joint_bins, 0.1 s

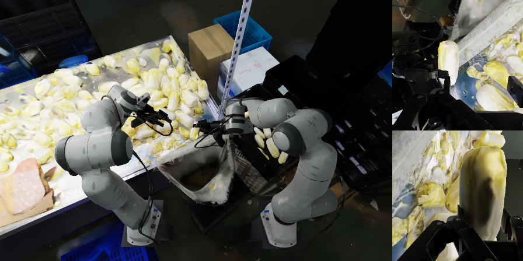R joints 9 25 23 -127 114 136 -66, 474 82 130, 17 91 -37, 5 36 93, 46. L joints -41 1 47 -133 -48 108 45, 453 244 213, -14 -71 -69, 15 68 -72, 75. Camera -174 44 1228, 50 3 -87, 1 -100 -3

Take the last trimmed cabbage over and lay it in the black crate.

125 124 126 124 118 126 132 17 129 128 129 130 129 126 127 215
